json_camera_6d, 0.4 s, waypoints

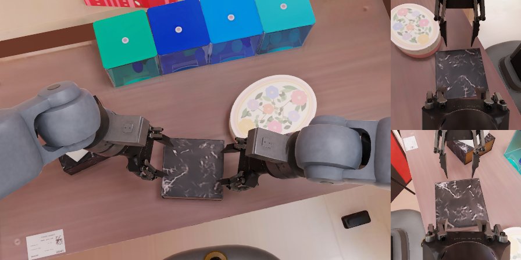R 55 77 868, -48 16 86, 16 -95 26, 59. L -57 62 868, 45 28 85, -15 96 -23, 60. Camera 958, 0 -26 -97
{"right": {"position": [0.055, 0.077, 0.868], "rotation": [-0.864, -0.263, -0.429, 0.158, -0.951, 0.265], "gripper": 0.059}, "left": {"position": [-0.057, 0.062, 0.868], "rotation": [0.881, 0.026, -0.473, -0.155, 0.960, -0.234], "gripper": 0.060}}

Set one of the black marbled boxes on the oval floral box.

{"right": {"position": [0.055, 0.110, 0.861], "rotation": [-0.754, -0.560, -0.342, 0.509, -0.828, 0.235], "gripper": 0.059}, "left": {"position": [-0.060, 0.032, 0.880], "rotation": [0.776, 0.341, -0.531, -0.509, 0.835, -0.208], "gripper": 0.059}}
